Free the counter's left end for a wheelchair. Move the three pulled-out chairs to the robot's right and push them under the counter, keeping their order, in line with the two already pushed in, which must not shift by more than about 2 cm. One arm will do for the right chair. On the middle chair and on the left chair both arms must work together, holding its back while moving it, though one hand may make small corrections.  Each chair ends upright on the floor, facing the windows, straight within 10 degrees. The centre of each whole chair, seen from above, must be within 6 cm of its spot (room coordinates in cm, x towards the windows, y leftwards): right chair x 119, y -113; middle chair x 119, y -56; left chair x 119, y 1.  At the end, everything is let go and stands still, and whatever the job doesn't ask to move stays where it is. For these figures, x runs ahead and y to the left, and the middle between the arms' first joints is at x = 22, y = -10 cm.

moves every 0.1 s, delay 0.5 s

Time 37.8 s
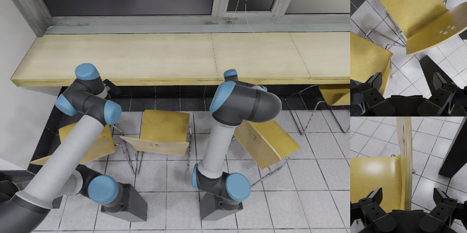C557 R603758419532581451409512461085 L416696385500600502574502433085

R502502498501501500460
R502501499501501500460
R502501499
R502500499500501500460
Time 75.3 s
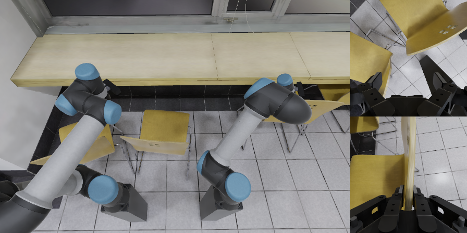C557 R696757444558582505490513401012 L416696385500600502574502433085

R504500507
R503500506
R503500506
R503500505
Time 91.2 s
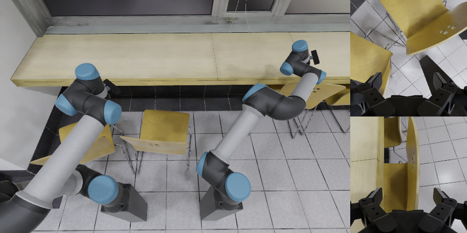C557 R720730483559581504489513402084 L416696385500600502574502433085

hold
hold
hold
hold
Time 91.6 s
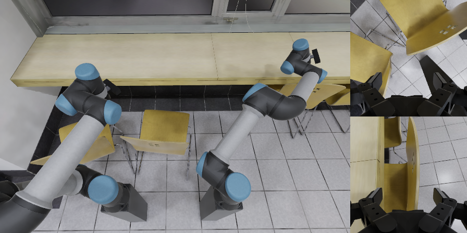C557 R720729483558581504489513401084 L416696385500600502574502433085

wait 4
L500501500
L500505500499503499500
L500510500498506497500
L500517500497509495500
L499525500496513492500
L499531500496516489500
L498537500496520487500
L497541500497522485500
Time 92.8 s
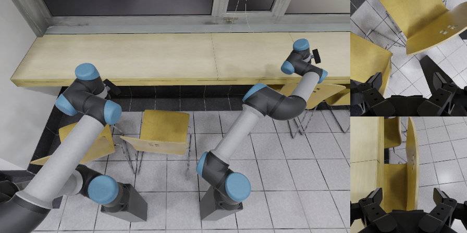C557 R720729483558581504489513402084 L416697385500600502573501432085

L496544499498525482500
L495546499500526481500
L495547498502527479500
L494546497505527478500
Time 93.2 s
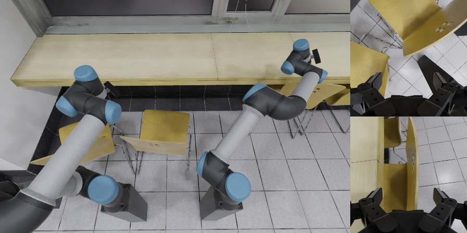C557 R720729483558581504489513402084 L416702385507600498565494424085

L493545496508527477500
L492543495510526477500
L492540495513525477500
L492536494515523478500
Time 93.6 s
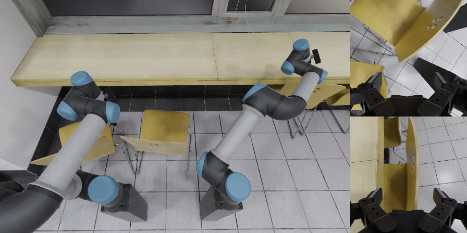C557 R720729483558581504489513402084 L415713385521598493547484413085

L492532494516521480500
L492528494516518482500
L492524494516516484500
L493520494514513487500
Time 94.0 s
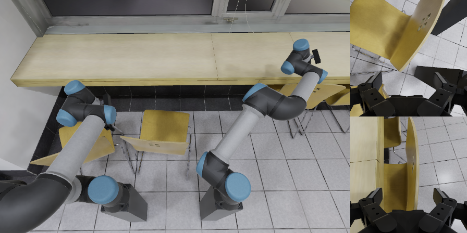C557 R720729483558581504488513402084 L413723385537592492522483404085

L495515495512510489500
L496511496509507492500
L498507497506504495500
L499505498503502497500
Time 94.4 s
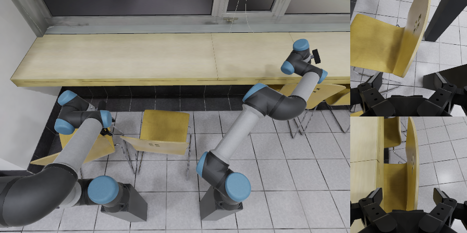C557 R720729483558581504488513402084 L412730383551586496503493400085

L499503498
L500502499
L500502499
hold
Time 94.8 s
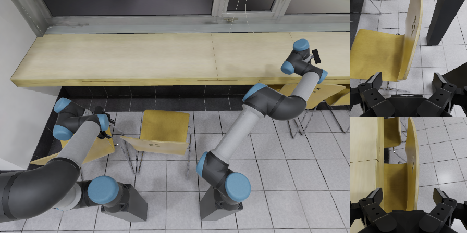C557 R720729483558581504488513402084 L410733382559581499495503400085

hold
hold
hold
R496498502
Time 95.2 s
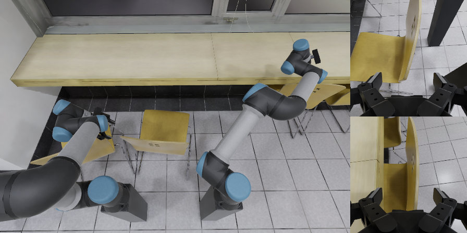C557 R720729483558581504488513401084 L410734382560580500494504400085

R484494506501500501500
R465488512503499503500
R441479518504497504500
R415469523506496506500
R388461525508494507500
R406467519506495506500
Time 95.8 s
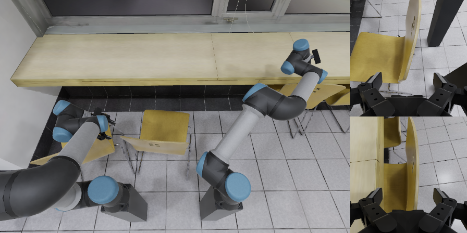C557 R720729483558581504488513401084 L410734382560580500494504400085

R387463516507495508500
R367459510508494509500
R390466506507495508500
R366463499508495510500
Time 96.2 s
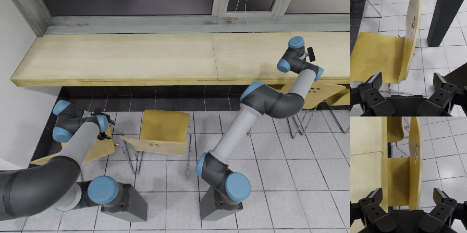C557 R705725488555583508490516402084 L410734382560580500494504400085

R399471497506496507500
R372468487506495510500
R401475488505496507500
R370472474506495510500
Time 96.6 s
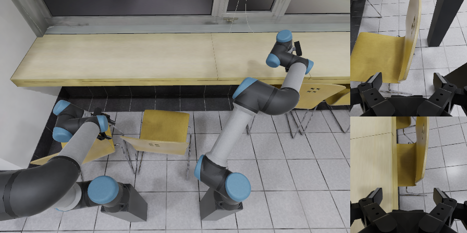C557 R677717493549586515493521402084 L410734382560580500495504400085

R399478478504496508500
R368476461505495511500
R398481468504496509500
R369481448504495512500
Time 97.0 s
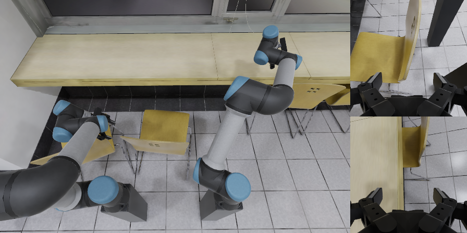C557 R650711493542588521495525403084 L410734382560580500495504400085

R399485457503496509500
R372487435503495512500
R402490447503496509500
R378493424502495512500
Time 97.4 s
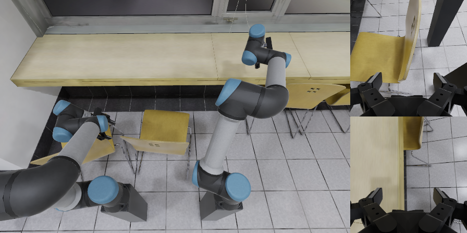C557 R622706487534590525497528404084 L410734382560580500494504400085

R407495439502496510500
R386499414501496513500
R414500432501497510500
R396506406500496512500
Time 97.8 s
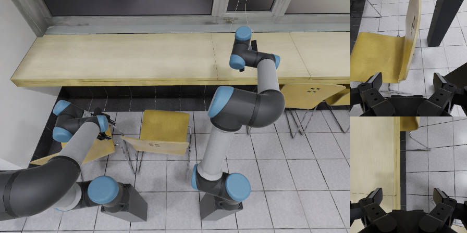C557 R594703476525592529498530405084 L410734382560580500494504400085

R422505426500497509500
R408512401499496512500
R431509423499497509500
R420517400498496511500
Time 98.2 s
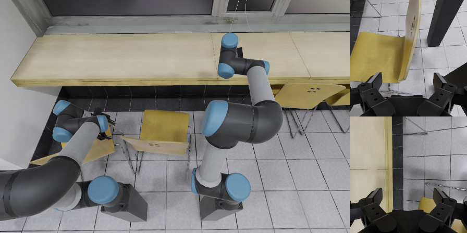C557 R568703460515594530498531405084 L410734382560580500494504400085

R416525381497496513500
R432522400498497511500
R432529386497496512500
R437534380496496512500
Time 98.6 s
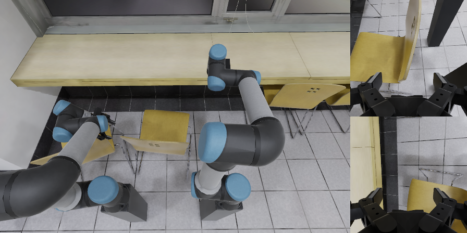C557 R546705441506595530498530405084 L410734382560580500494504400085

R452528404497497509500
R455533399496497509500
R460535400495497509500
R464537400495497509500
